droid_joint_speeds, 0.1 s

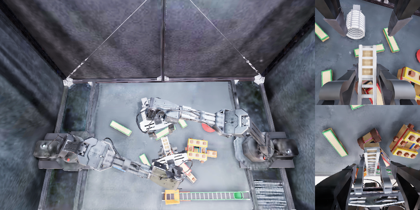R joints -10 37 -50 12 113 70, 37 9 207, -22 -16 -96, 26 -96 10, 55. L joints -18 39 -28 40 101 54, -5 -9 146, 71 11 -69, 26 -96 11, 31. Camera -188 18 1056, 40 2 -92, 0 -100 -2

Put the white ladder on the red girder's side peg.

[0.00, 0.00, 0.00, 0.00, 0.00, 0.00, 0.06, 0.00, -0.01, 0.04, -0.01, -0.03, -0.03, 1.00]
